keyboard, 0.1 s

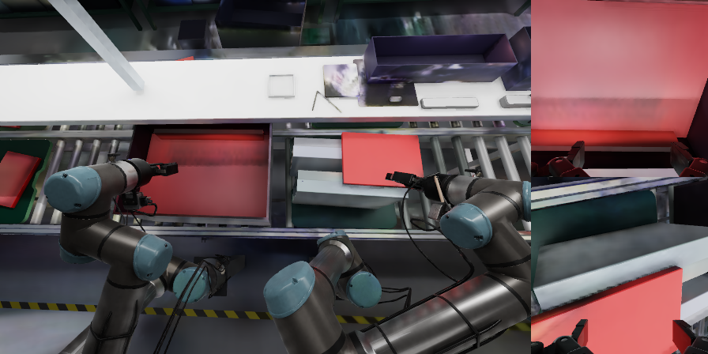R 395 687 193, -33 85 40, -88 -43 19, 88. L -364 615 233, -1 88 48, -100 -2 2, 88. Camera 1039, -5 95 29, 100 5 0

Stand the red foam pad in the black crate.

R> d17 r2 s4 i2 e5 j7
